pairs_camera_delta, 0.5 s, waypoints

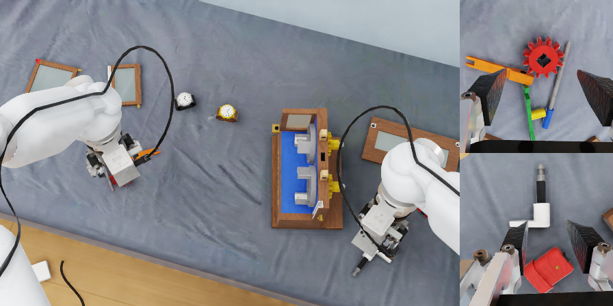R 285 182 1367, -2 50 86, -77 -56 31, 37. L -229 28 1414, 1 33 95, -85 50 -17, 66. Camera 1417, 0 -32 -95

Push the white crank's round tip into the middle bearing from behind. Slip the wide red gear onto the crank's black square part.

R: position x=+5 y=-1 z=+0 rotation rx=+0.1 ry=+0.6 rz=+0.0 grip=+1 | L: position x=-2 y=+2 z=+1 rotation rx=-0.1 ry=-0.1 rz=+0.0 grip=+1
